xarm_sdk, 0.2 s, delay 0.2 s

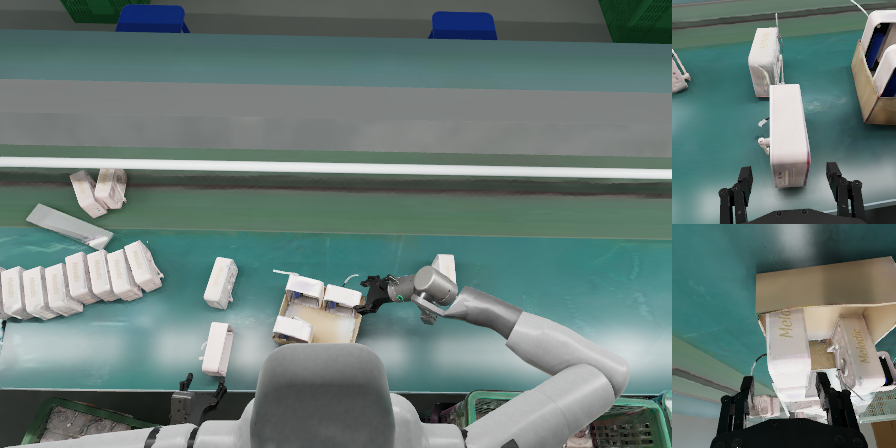R 357 -83 148, 15 54 -82, -95 30 2, 59. L 157 295 103, 89 -9 -44, -10 -100 0, 71. Camera 22 1 1258, 44 -1 -90, 1 -100 2
right.set_servo_cartesian([356.8, -82.5, 148.3, 178.7, 34.4, -108.2])
right.set_gripper_position(690)
left.set_servo_cartesian([156.6, 294.7, 103.5, -179.7, -63.9, -6.0])
left.set_gripper_position(838)

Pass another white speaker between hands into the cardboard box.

right.set_servo_cartesian([366.1, -182.7, 152.1, 176.8, 28.3, -138.9])
right.set_gripper_position(847)
left.set_servo_cartesian([156.5, 294.6, 103.6, -179.7, -63.8, -5.9])
left.set_gripper_position(845)
